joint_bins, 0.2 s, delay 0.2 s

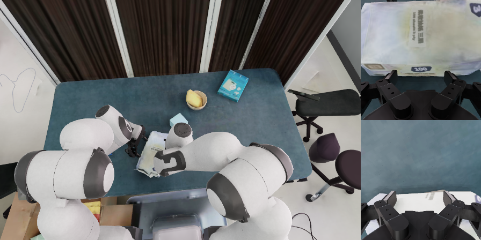R joints 8 14 24 -147 13 166 83, 395 21 54, 3 19 -98, -95 32 3, 85. L joints -1 13 -3 -141 -38 141 91, 432 157 56, -14 -39 -91, -95 31 1, 85. Camera 9 -22 1179, 46 -1 -89, 0 -100 1

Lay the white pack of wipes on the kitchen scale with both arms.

121 123 132 123 134 127 121 255 129 118 135 127 138 120 118 254
